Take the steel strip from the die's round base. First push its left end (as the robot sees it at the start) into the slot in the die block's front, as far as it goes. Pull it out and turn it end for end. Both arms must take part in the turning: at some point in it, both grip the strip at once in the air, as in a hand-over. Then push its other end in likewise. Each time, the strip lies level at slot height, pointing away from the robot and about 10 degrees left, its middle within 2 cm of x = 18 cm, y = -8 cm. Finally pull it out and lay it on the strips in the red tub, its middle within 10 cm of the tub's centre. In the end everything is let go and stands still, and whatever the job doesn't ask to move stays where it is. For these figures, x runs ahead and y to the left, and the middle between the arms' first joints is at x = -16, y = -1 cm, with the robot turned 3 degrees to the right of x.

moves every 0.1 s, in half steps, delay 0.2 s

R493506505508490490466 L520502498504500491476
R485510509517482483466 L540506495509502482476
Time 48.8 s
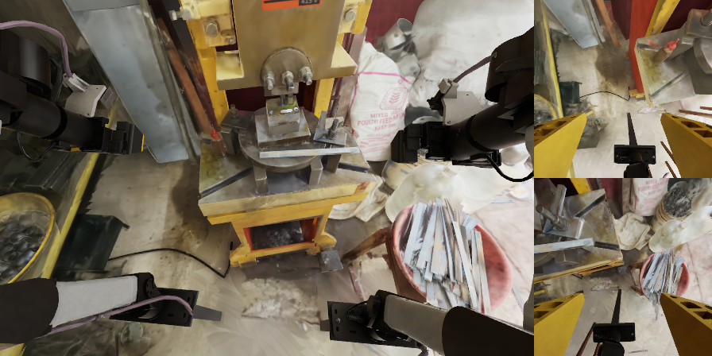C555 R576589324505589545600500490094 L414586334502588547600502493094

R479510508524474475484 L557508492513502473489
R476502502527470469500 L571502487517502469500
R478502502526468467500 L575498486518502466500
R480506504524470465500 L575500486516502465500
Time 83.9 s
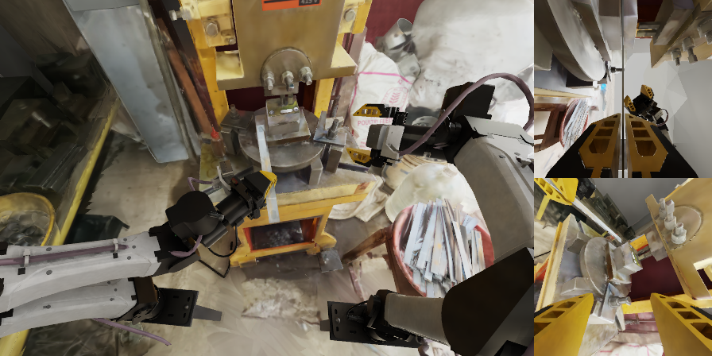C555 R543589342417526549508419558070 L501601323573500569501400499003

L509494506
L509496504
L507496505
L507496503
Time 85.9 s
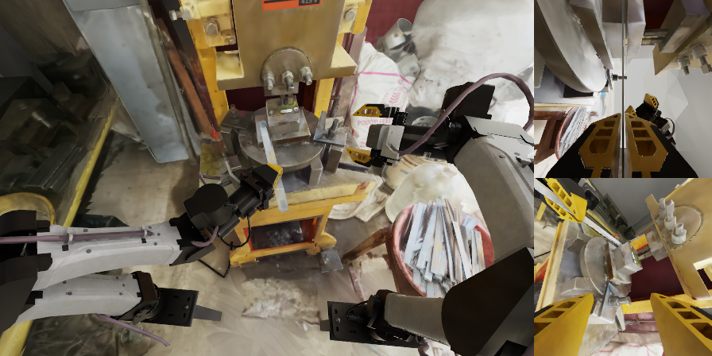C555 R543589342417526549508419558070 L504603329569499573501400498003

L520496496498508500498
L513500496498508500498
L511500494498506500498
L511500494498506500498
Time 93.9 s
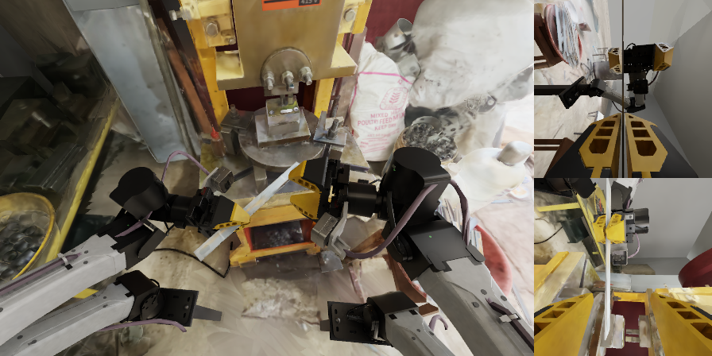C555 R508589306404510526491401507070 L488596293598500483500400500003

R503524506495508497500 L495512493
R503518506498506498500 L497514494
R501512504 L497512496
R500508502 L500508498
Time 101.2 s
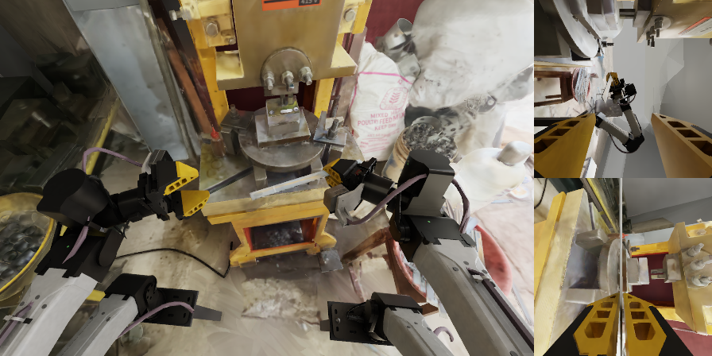C555 R531604328427522564495404527003 L466588309595500532500400499070

R559498501487516508498
R561498501486516511498
R569502500482520515498
R555500500486516513498
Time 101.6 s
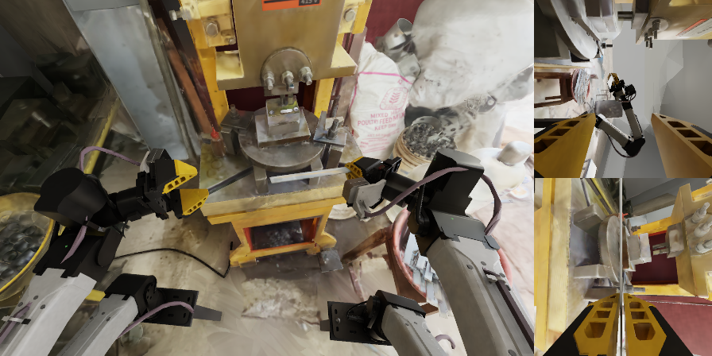C555 R543604330436526572502407536003 L466587309594499533500400499070

R555500498487516517498
R564502496481520520498
R550500495485516519498
R550498495486518521498
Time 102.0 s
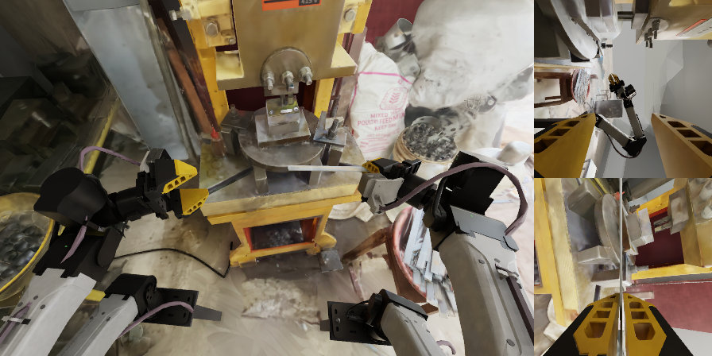C555 R554606330445531578512411544003 L466587309594499533500400499070

R558502494482522526498
R574506493479528530498
R576510492479530532498
R573510489480530534498
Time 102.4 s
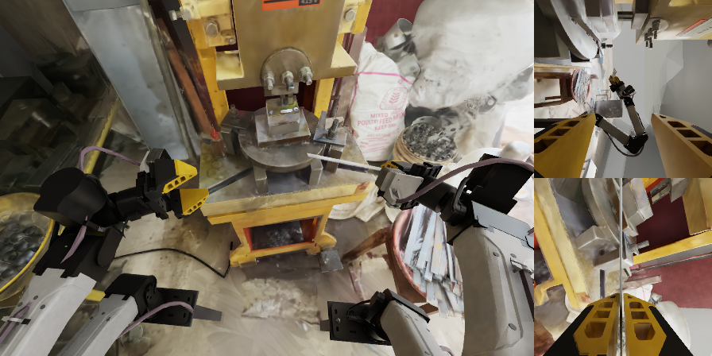C555 R565607330455535582526417550003 L466587309594499533500400499070

R571510489480530534498
R571514487480530536498
R571516487480532536498
R572520485480532538498
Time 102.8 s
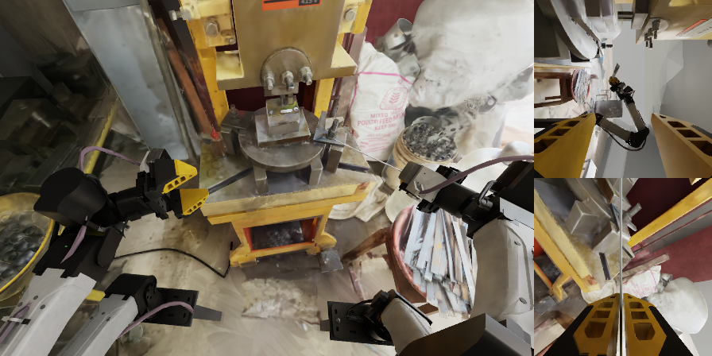C555 R578610328465540585546429553003 L466587309594499533500400499070

R572522485480534538498
R570526485482534538498
R568528484482534538498
R567532480481536540498
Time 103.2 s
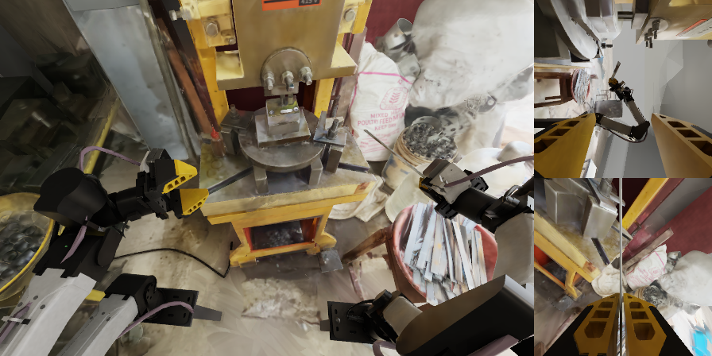C555 R590614326474546585566443550003 L466587309594499533500400499070

R569534479481536540498
R567538478483536540498
R567540476483536540498
R562544474483536542498
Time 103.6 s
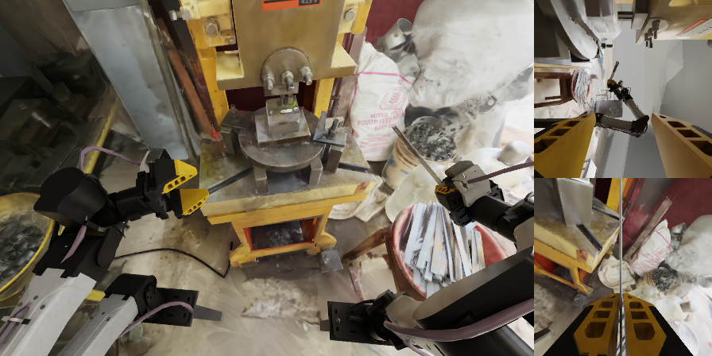C555 R602620323482552584582461542003 L466587309594499533500400499070

R562544474485538541498
R560548473485538541498
R558552473485538541498
R558554473485538541498
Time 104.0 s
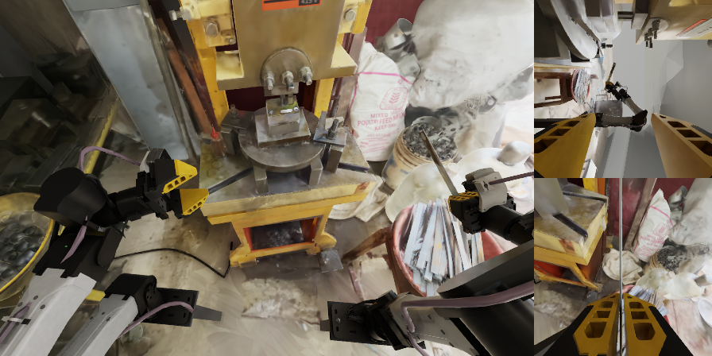C555 R612627320488558580594480528003 L466587309594499533500400499070

R558556471487538539498
R556560472487540539498
R553562470487540539498
R549566469487540539498
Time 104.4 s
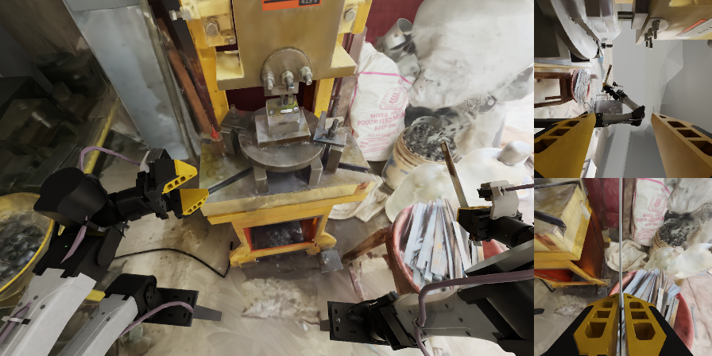C555 R621637316492565576599499511003 L466587309594499533500400499070

R549570467487540539498
R545572465486540537498
R541576466486540537498
R526552475491530528498
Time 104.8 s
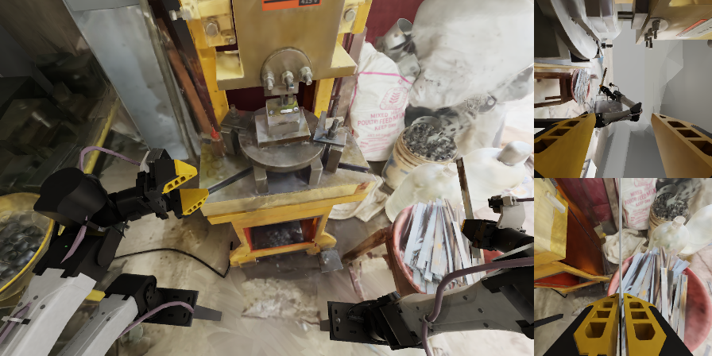C555 R630648311495571570598516491003 L466587309594499533500400499070

R524554475491530528498
R526558473491532528498
R522550476494528523498
R517560472491530526498
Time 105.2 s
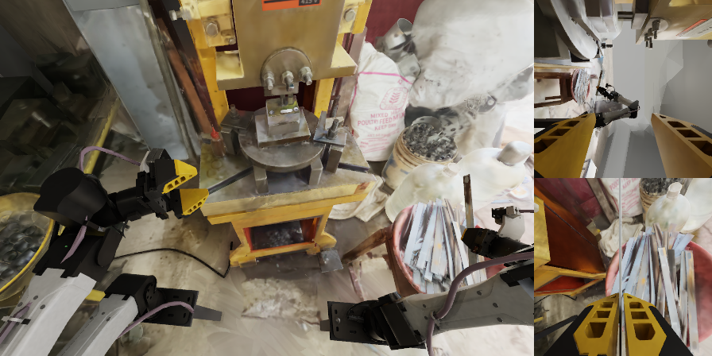C555 R634658307495576564593527474003 L466587309594499533500400499070

R519566472491532528498
R516558475492528524498
R509566470491532526498
R511570470491534526498
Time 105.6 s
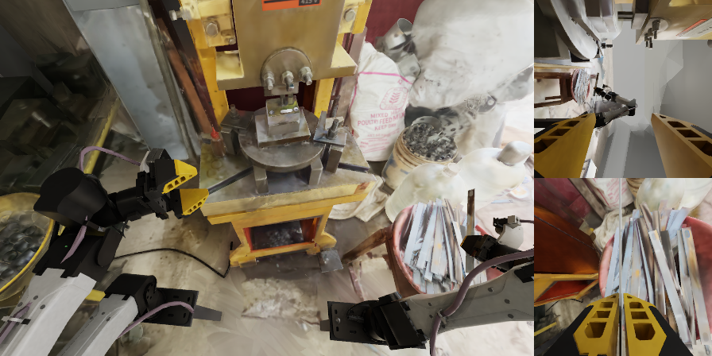C555 R638667304496580559585534460003 L466587309594499533500400499070

R507562472492530526498
R500566480495520519498
R500560490500512510498
R499558494503508508498
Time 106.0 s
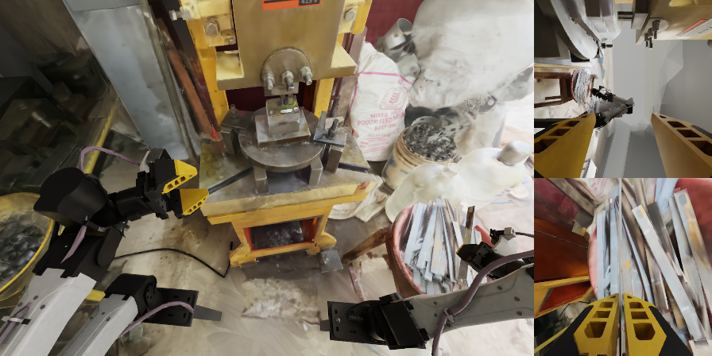C555 R640678300495584554575539447003 L466587309594499533500400499070

R491542494504506509498
R489536494504504509498
R491532496505504507498
R491536496505504507498
